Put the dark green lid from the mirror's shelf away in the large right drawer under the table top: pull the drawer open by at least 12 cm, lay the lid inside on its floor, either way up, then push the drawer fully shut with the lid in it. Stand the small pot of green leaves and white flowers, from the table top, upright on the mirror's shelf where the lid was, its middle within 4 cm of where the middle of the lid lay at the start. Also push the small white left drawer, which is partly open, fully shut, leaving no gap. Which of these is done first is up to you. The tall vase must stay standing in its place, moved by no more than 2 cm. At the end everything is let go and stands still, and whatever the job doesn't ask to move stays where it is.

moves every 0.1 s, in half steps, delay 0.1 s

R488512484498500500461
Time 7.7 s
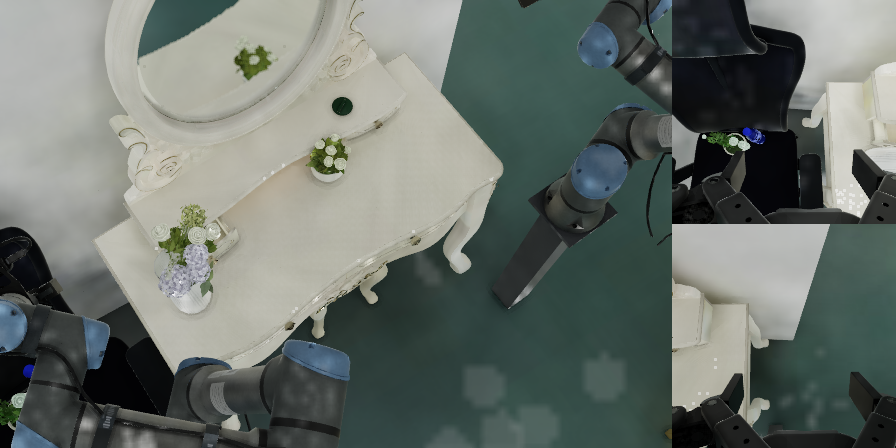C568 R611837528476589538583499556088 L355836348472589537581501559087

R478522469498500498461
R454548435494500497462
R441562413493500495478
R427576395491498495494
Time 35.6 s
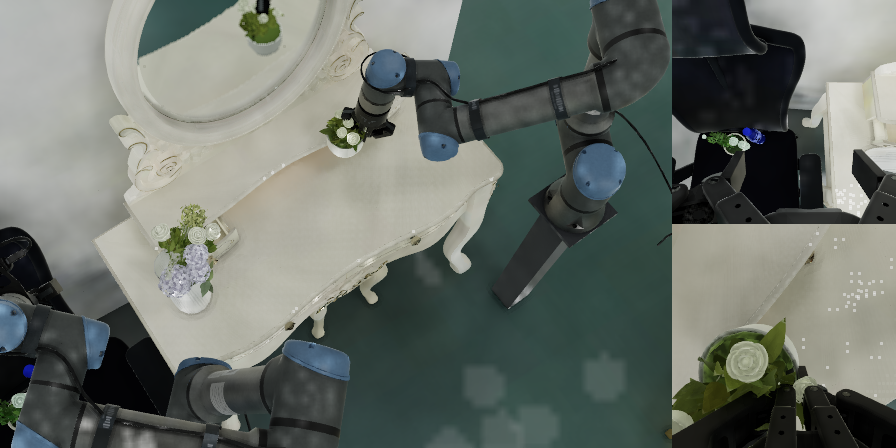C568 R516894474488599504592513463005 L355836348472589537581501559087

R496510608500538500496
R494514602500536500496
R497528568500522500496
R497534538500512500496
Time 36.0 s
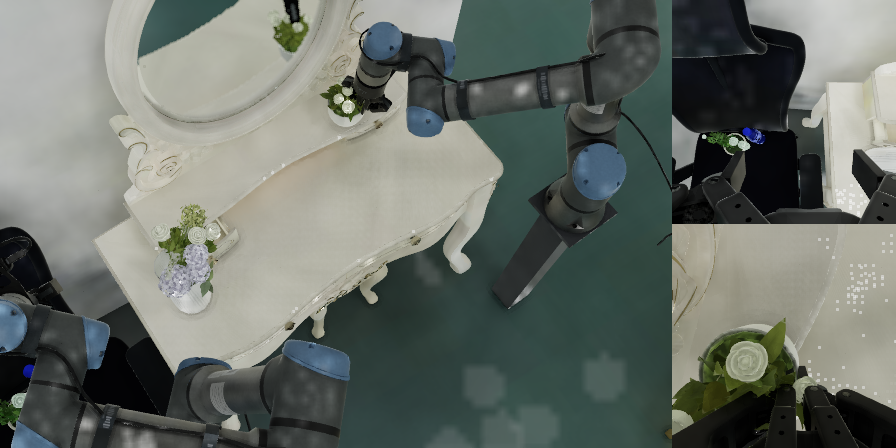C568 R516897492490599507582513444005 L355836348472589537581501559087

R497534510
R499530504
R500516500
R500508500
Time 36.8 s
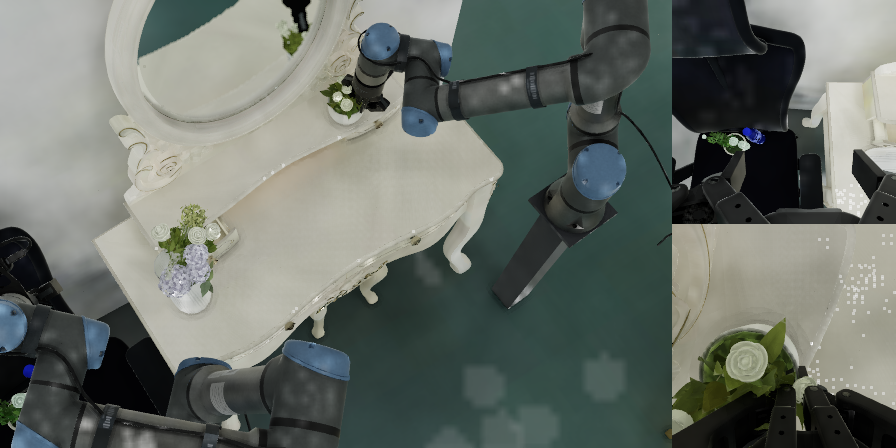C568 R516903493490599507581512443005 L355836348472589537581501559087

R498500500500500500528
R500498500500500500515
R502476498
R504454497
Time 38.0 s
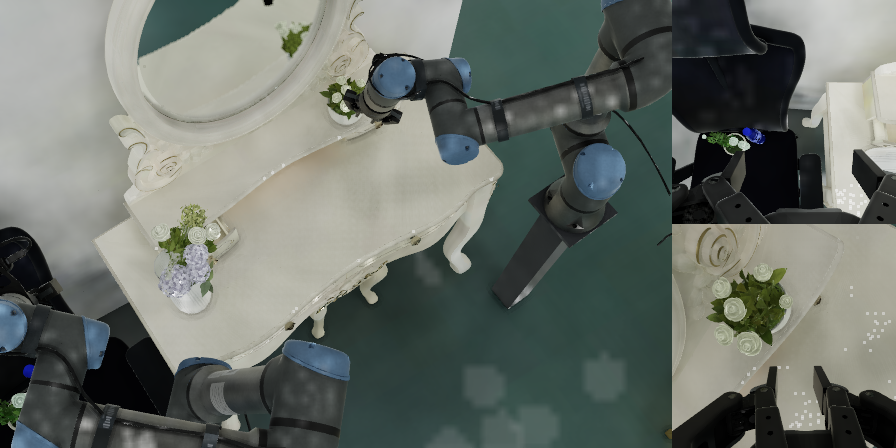C568 R516877467483592535594526478033 L355836348472589537581501559087

R414554386540460499500
R412562391538462499500
R407566397536466499500
R407566395536464499500
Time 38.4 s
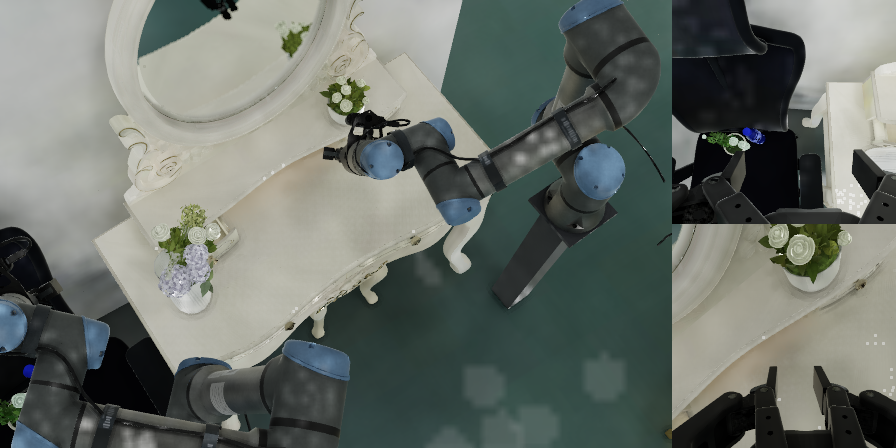C568 R500888447473582551596527508033 L355836348472589537581501559087

R405566397536464501500
R405566397536464499500
R405566397536466501500
R405566395536464499500
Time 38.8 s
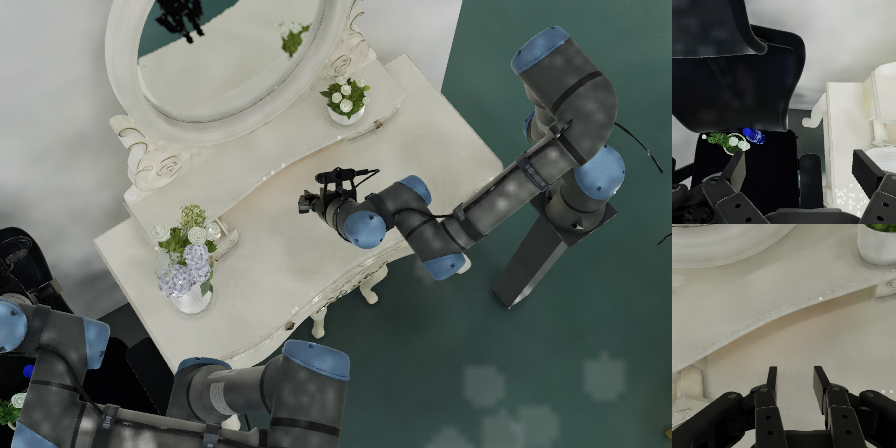C568 R482900428461569561591521535033 L355836348472589537581501559087

R407566397536464499500
R405566395536464499500
R405566397536466501500
R405568397536464501500
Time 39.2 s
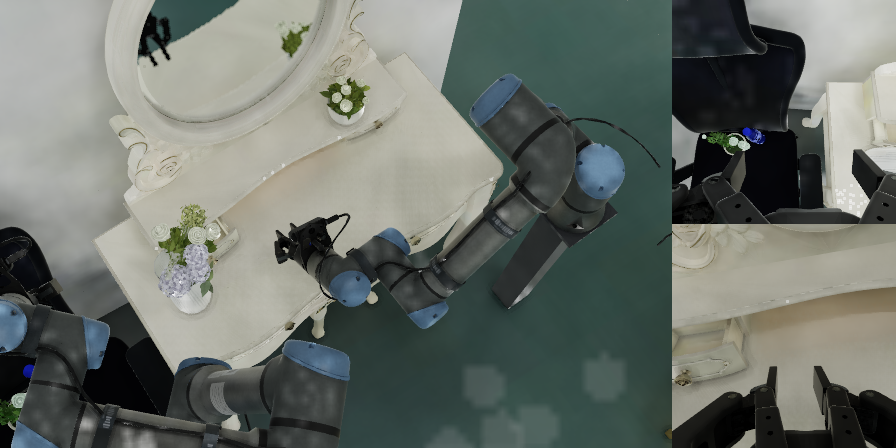C568 R465912410446554565581511558033 L355836348472589537581501559087

R404568433530470500500
R406568465524476499500
R424552508512490498500
R446538527506496499500
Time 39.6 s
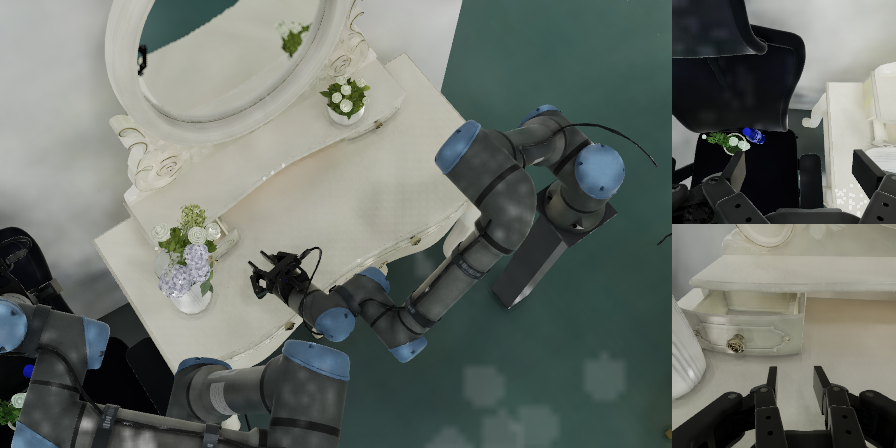C568 R448924401436544563571500571033 L355836348472589537581501559087

R474518527
R490510511
hold
hold
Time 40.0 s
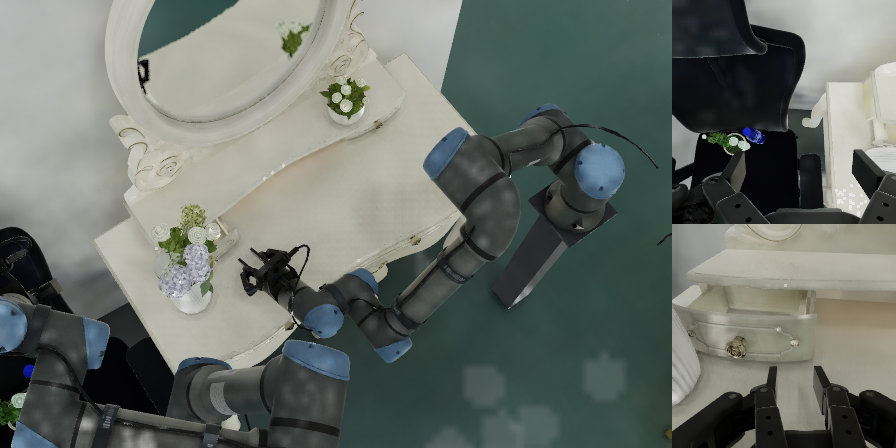C568 R445926404437544564571500571033 L355836348472589537581501559087

R489508511500500500468
R477516523500500500468
R463526537500500500469
R458528543500500500485
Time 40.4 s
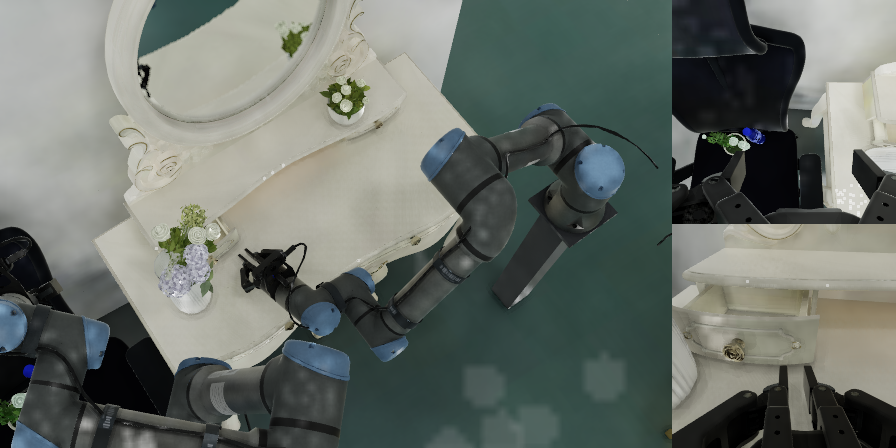C568 R442928407436544564571500571001 L355836348472589537581501559087

R460524543
R466516540
R471508538
R471504538
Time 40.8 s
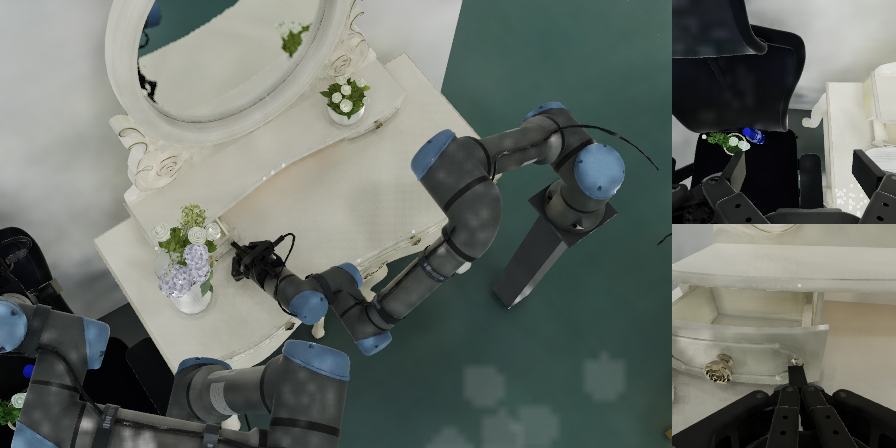C568 R435932415436544564571500571001 L355836348472589537581501559087

R470500544
R467500548
R467500550
R468502546
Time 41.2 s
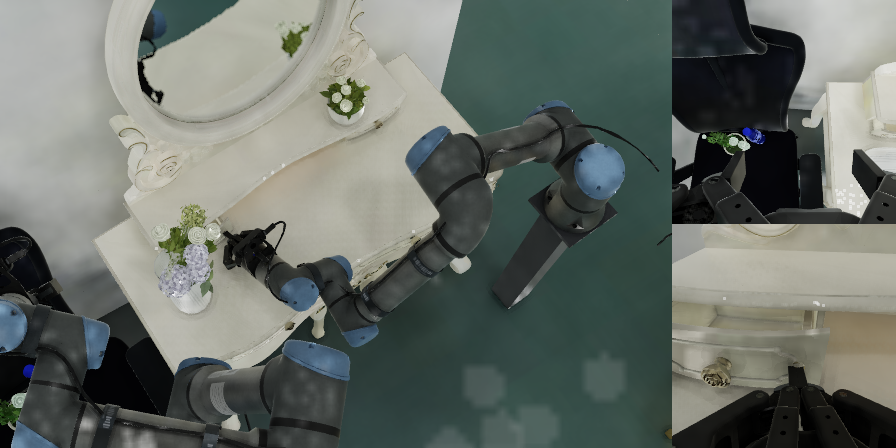C568 R429931423436544564571500571001 L355836348472589537581501559087

R477502535
R482502528
R490502515
R495500507
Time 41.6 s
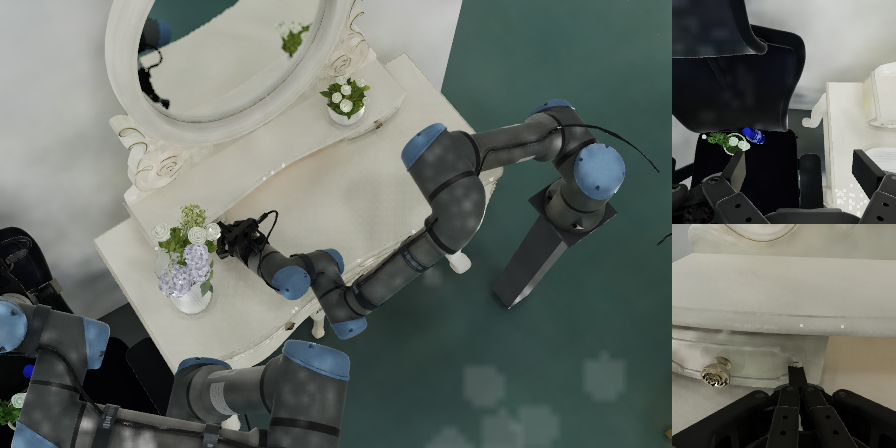C568 R426932428436544564571500571001 L355836348472589537581501559087

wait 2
R500500502
R499500504
R497500506
R497500506
R497500506
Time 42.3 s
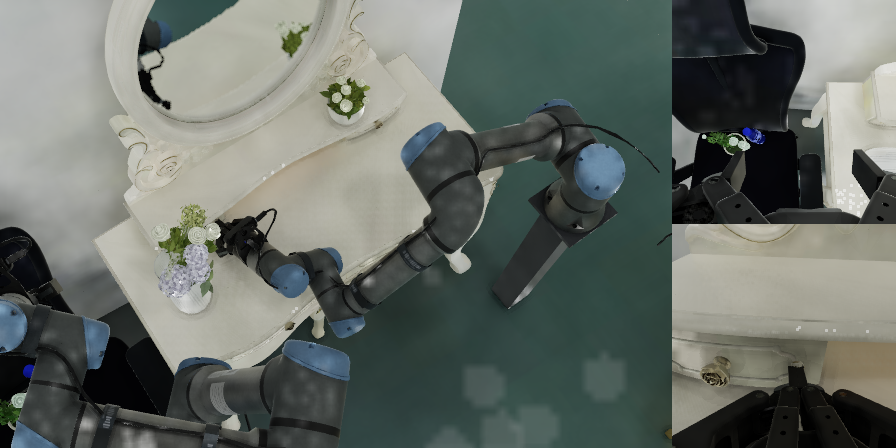C568 R426932429436544564571500571001 L355836348472589537581501559087

R497502504
R497502504
R496502503
R497500506
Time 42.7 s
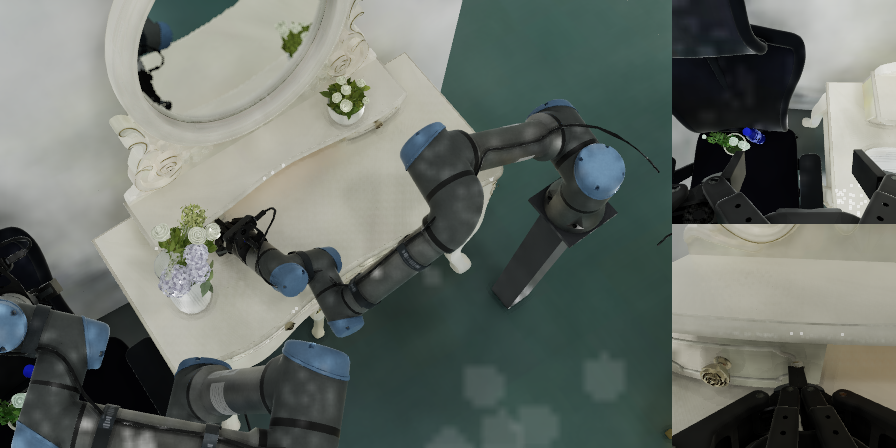C568 R425932429436544564571500571001 L355836348472589537581501559087

R497500506
R497500506
R500500500
hold
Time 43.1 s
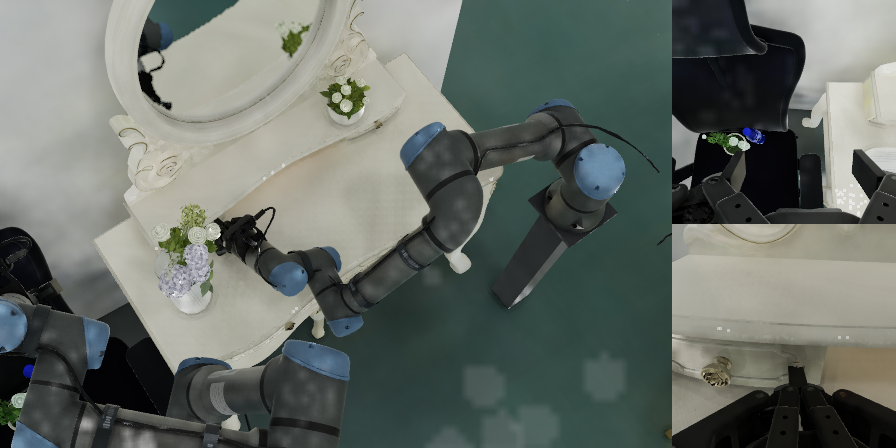C568 R425932429436544563571500571000 L355836348472589537581501559087

R502500500
hold
R516492486
R528484469
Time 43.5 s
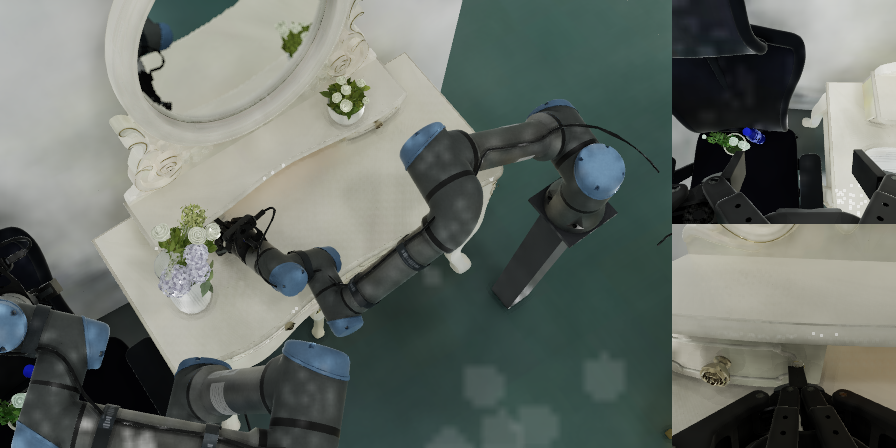C568 R425932429437544564571500571001 L355836348472589537581501559087

R552460442
R566440428
R577422419
R577420419
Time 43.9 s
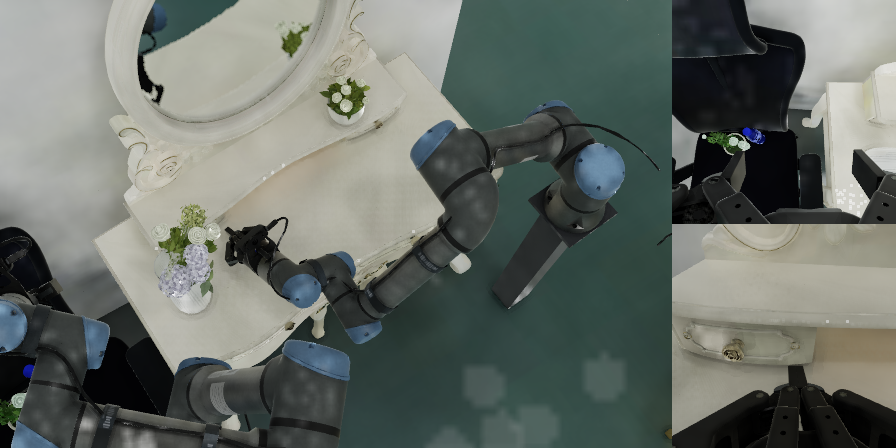C568 R437923417437544564571500571001 L355836348472589537581501559087

R561434437
R545450453
R521474481
R509486491
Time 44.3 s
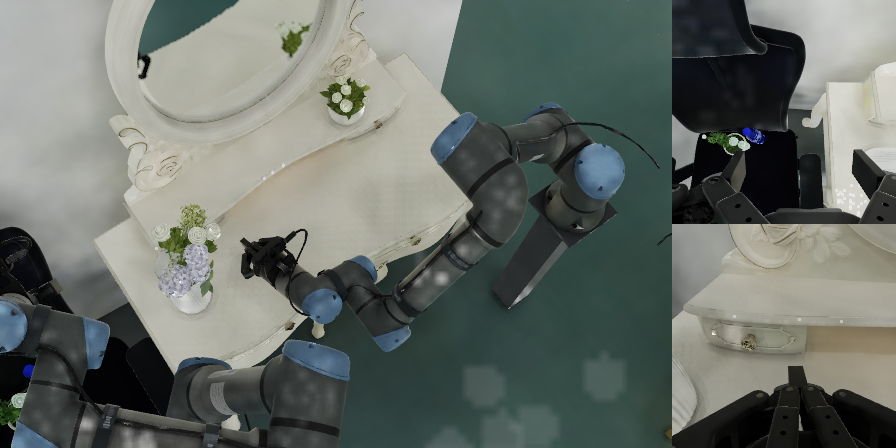C568 R446914408437544564571500571001 L355836348472589537581501559087

hold
hold
hold
hold
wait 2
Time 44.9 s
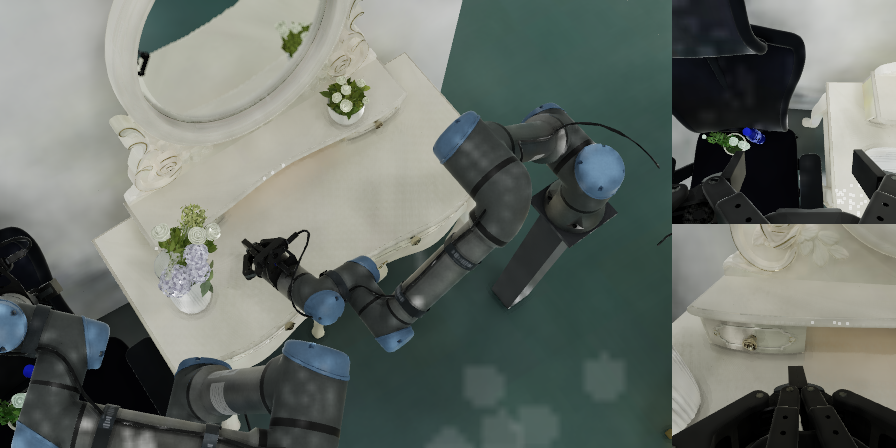C568 R446914408436544564571500571001 L355836348472589537581501559087

hold
hold
hold
hold
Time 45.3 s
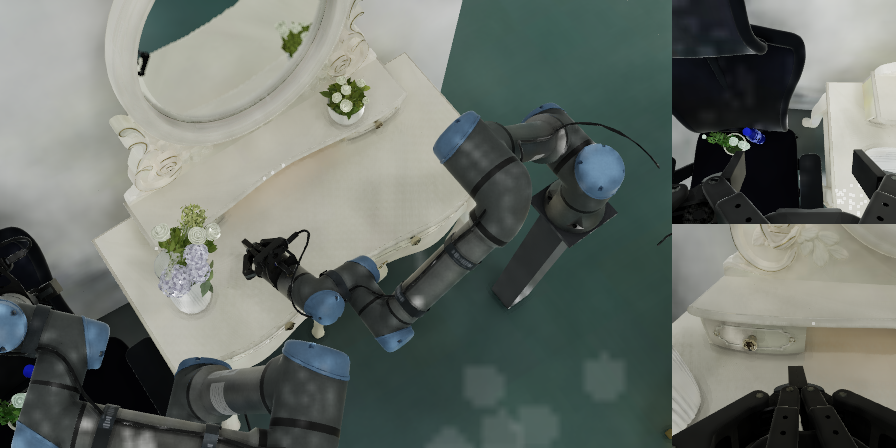C568 R446913408436544564571500571001 L355836348472589537581501559087

hold
hold
hold
hold
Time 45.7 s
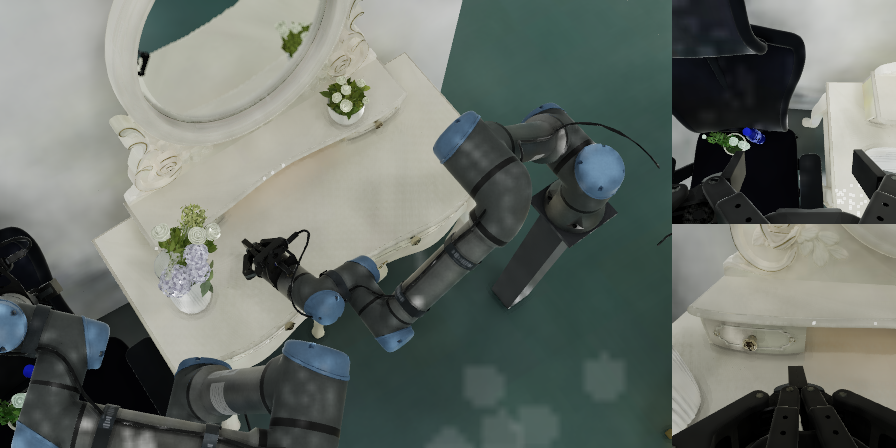C568 R446913408436544564571500571001 L355836348472589537581501559087

done
